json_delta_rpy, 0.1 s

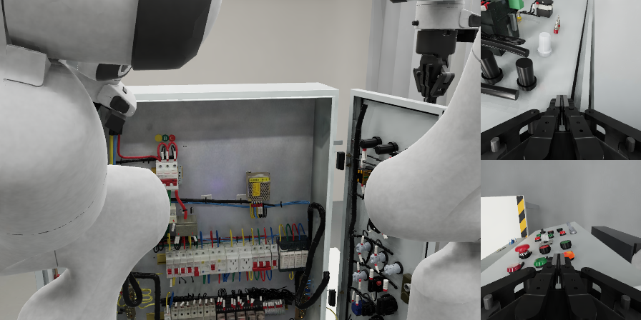R 399 -415 394, 0 0 -100, -100 2 0, 1. L 299 348 327, 12 55 -83, -98 -8 -20, 1. Camera -502 107 547, 95 -13 -27, -13 -99 0

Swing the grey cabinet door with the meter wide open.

{"right": {"position": {"x": 1.0, "y": -0.3, "z": 0.1}, "rotation": {"roll": -0.1, "pitch": -0.2, "yaw": 0.0}, "grip": 0.00}, "left": {"position": {"x": 0.3, "y": 2.0, "z": 0.4}, "rotation": {"roll": 0.1, "pitch": 0.2, "yaw": -0.1}, "grip": 0.00}}
